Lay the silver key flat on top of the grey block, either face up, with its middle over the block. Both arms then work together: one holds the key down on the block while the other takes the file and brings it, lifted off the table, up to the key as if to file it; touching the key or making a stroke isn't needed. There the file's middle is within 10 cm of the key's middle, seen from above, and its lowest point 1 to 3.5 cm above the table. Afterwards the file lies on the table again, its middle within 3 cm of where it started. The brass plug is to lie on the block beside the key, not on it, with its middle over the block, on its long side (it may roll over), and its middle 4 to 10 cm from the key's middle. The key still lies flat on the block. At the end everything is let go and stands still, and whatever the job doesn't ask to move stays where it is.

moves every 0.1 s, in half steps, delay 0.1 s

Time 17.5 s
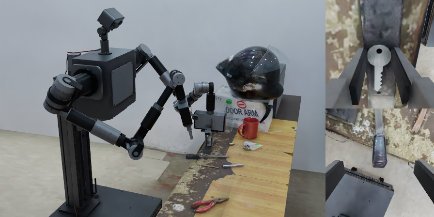C520 R533687666526597501501500400062e468686640 L558711691501600500406501533021e539675768 E500537

hold
hold
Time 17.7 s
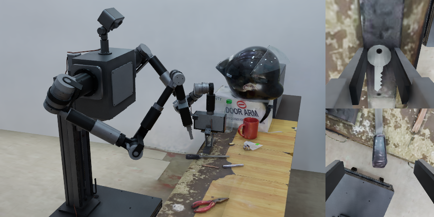C520 R533687666526597501501500400062e468686640 L558711691501600500406501533021e539675768 E500537

hold
L500498500500500500514
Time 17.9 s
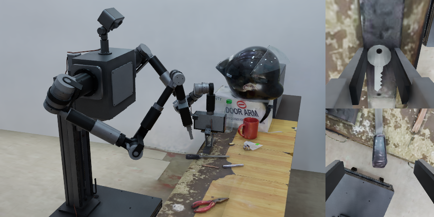C520 R533687666526597501501500400062e468686640 L558711691501600500406501533021e539675768 E500537

L500496500500500500509
L500494500
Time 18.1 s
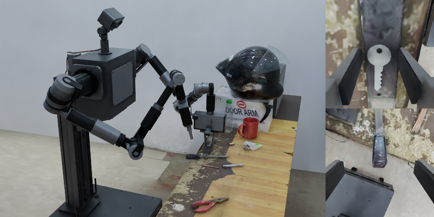C520 R533687666526597501501500400062e468686640 L558711691501600500406501533031e539675768 E500537

L500492500
L500488500
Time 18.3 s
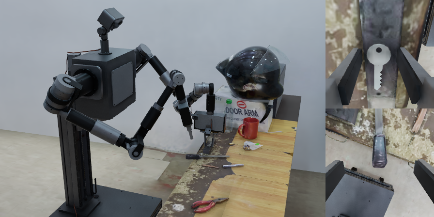C520 R533687666526597501501500400062e468686640 L558711691501600501406501533030e539675768 E500537

L500482500
L500488500
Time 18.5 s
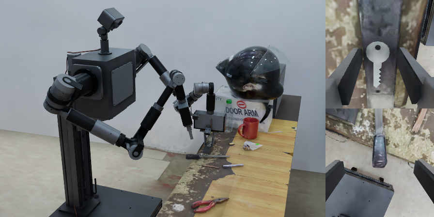C520 R533687666526597501501500400062e468686640 L558710692501600501406501533030e539675768 E500537

L499496498
hold
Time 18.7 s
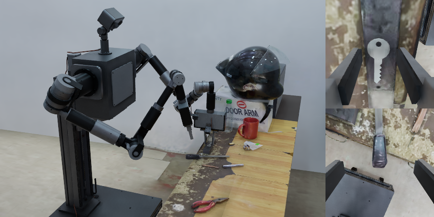C520 R533687666526597501501500400062e468686640 L558709692501600501406501533030e540674768 E500537

hold
hold
R501510502499500503483 L500500500500500500470
